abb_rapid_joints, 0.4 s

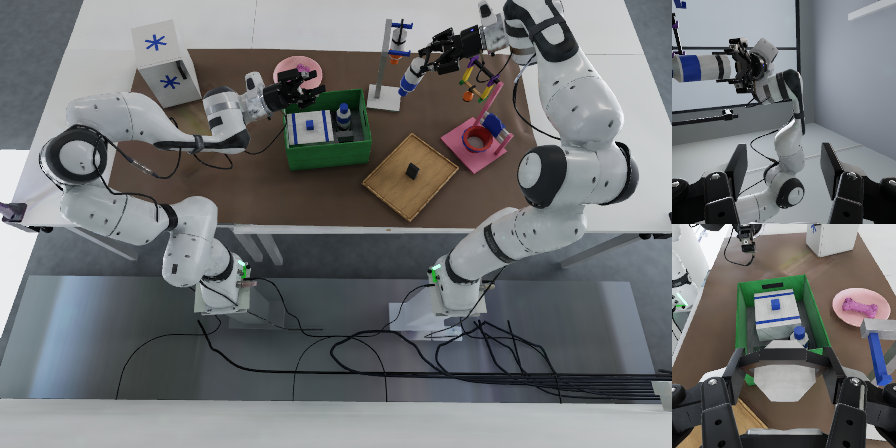R joints 38 -12 -41 -116 55 99 -101, 510 -232 377, -2 88 -48, 100 -1 -5, 62. L joints -101 -43 75 -143 -99 121 60, 433 67 373, 9 -92 38, -4 38 92, 61. Camera -310 20 1193, 36 -1 -93, 1 -100 1
T_ROB_R: MoveAbsJ [37.9,-12.2,-40.6,-115.6,54.6,98.6,-101.4], vmax, fine, tool0;
T_ROB_R: g_MoveTo 61.6;
T_ROB_L: MoveAbsJ [-100.6,-43.1,75.1,-143.4,-99.4,121.4,60.1], vmax, fine, tool0;
T_ROB_L: g_MoveTo 60.5;

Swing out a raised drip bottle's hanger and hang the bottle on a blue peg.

T_ROB_R: MoveAbsJ [35.9,-6.7,-39.6,-113.1,45.4,105.3,-99.6], vmax, fine, tool0;
T_ROB_R: g_MoveTo 22.0;
T_ROB_L: g_MoveTo 59.9;
